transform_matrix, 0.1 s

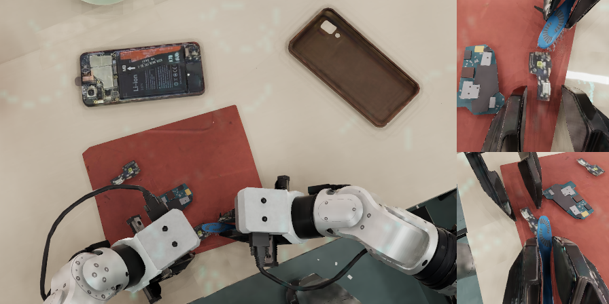R 225 -5 35, 30 78 -55, 93 -37 -2, 11. L 227 54 13, 9 -64 -77, -99 -14 0, 27. Camera 86 49 933, 24 -10 -97, -37 -93 0
right matrix: 0.216 0.930 0.297 0.225 0.503 -0.367 0.782 -0.005 0.837 -0.019 -0.547 0.035; gripper: 0.011
left matrix: 0.111 -0.990 0.088 0.227 -0.758 -0.142 -0.637 0.054 0.643 0.004 -0.766 0.013; gripper: 0.027

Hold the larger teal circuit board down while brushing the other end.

right matrix: 0.215 0.930 0.298 0.225 0.504 -0.367 0.782 -0.005 0.836 -0.018 -0.548 0.035; gripper: 0.000
left matrix: 0.118 -0.990 0.080 0.226 -0.759 -0.142 -0.636 0.053 0.641 0.014 -0.768 0.010
